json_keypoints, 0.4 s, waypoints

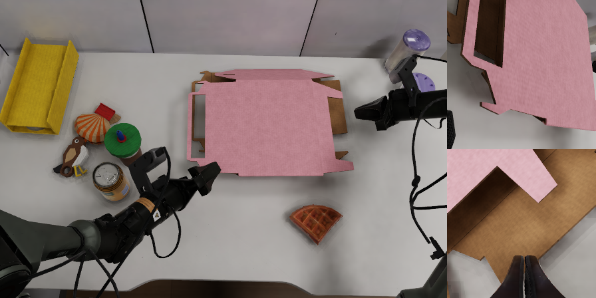R 457 -320 67, 23 73 -64, 74 -56 -38, 0. L 278 49 124, 66 -59 -47, 2 -61 79, 96. Camera 10 5 863, 40 -1 -91, 0 -100 1
{"right": {"points": [429.3, -407.7, 143.7, 449.6, -314.0, 71.0, 464.3, -325.2, 63.4]}, "left": {"points": [198.6, 119.9, 180.2, 278.6, 13.9, 169.6, 276.8, 84.8, 78.2]}}

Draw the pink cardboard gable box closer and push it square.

{"right": {"points": [429.4, -407.8, 143.9, 449.8, -314.1, 71.1, 464.5, -325.3, 63.5]}, "left": {"points": [238.2, 81.2, 151.3, 317.7, -25.1, 140.4, 316.2, 45.9, 49.3]}}
